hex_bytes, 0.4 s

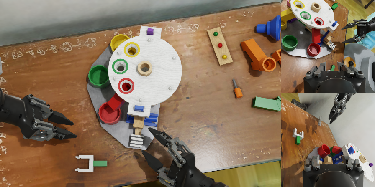R 0 754 65, -68 38 62, 22 -71 67, 66. L -166 718 90, 63 76 -16, 34 -46 -82, 34. Camera 864, -2 97 23, 100 2 0

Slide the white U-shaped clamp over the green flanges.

9696B18F1B457FA99156E85C7586C56A4AAC5ECAB0
